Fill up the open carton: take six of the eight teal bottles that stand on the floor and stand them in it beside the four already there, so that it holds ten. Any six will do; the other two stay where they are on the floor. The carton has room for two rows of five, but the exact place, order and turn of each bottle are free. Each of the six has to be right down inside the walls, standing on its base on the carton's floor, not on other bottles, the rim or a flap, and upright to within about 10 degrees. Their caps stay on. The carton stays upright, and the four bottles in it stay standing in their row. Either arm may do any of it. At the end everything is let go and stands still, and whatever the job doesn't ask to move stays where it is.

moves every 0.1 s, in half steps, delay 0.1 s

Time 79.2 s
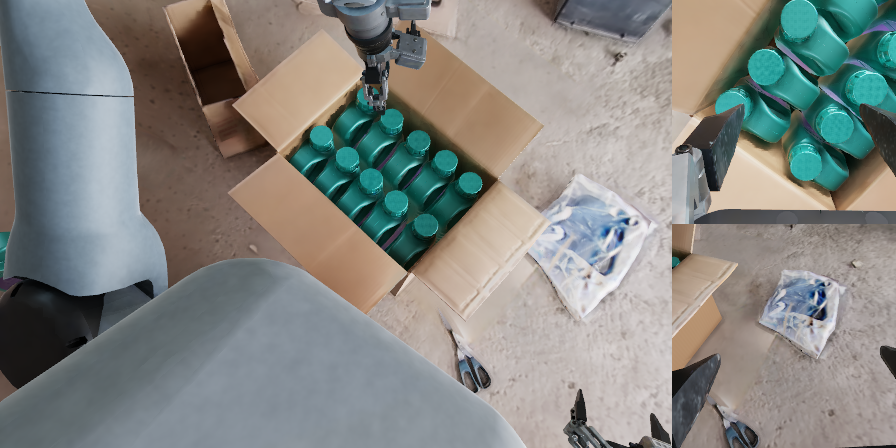C573 R597699252527557578595497469102e516652128 L522705373517598501488503401073e449568341

hold
hold
hold
hold
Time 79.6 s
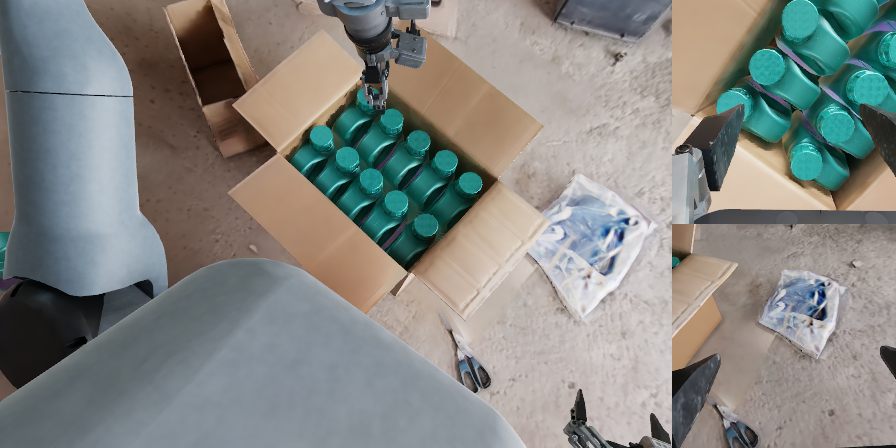C573 R597699252527557578595497469102e516652128 L522704373517598501488503401073e449568341

hold
hold
hold
hold
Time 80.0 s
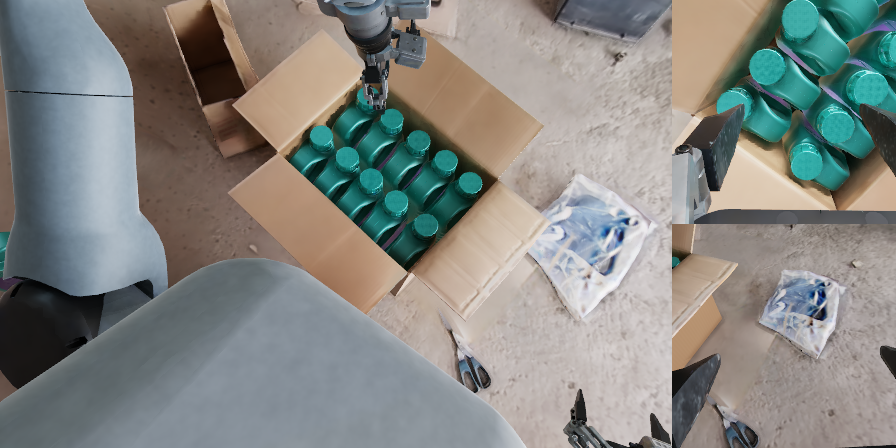C573 R597699252527557578595497469102e516652128 L522704373517598501488503401073e449568341

hold
hold
hold
hold
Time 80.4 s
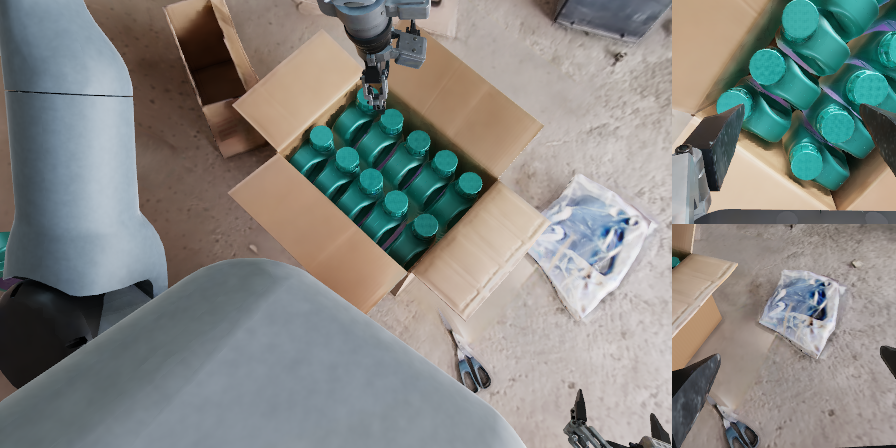C573 R597699252527557578595497469102e516652128 L522704373517598501488503401073e449568341

done
